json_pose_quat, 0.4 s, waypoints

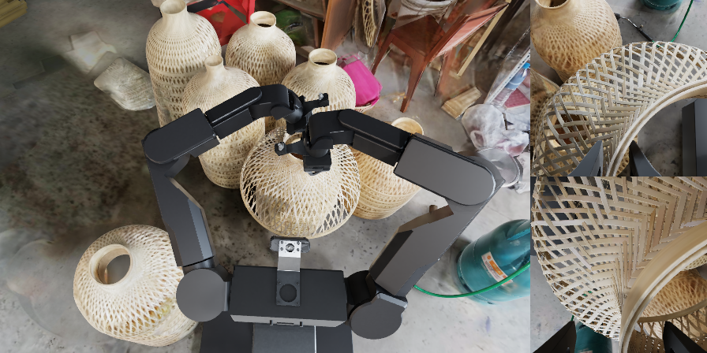R 339 -51 936, 9 1 -100, 99 11 9, 55. L 466 -52 937, 13 -63 -77, -99 -11 -8, 16. Camera -149 46 1683, 51 3 -86, 7 -100 0
{"right": {"position": [0.339, -0.051, 0.936], "rotation": [0.033, 0.665, 0.745, 0.034], "gripper": 0.055}, "left": {"position": [0.466, -0.052, 0.937], "rotation": [0.198, 0.690, -0.638, 0.279], "gripper": 0.016}}

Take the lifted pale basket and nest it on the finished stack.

{"right": {"position": [0.339, -0.062, 0.972], "rotation": [0.039, 0.671, 0.739, 0.040], "gripper": 0.056}, "left": {"position": [0.465, -0.048, 0.938], "rotation": [0.197, 0.694, -0.632, 0.282], "gripper": 0.000}}
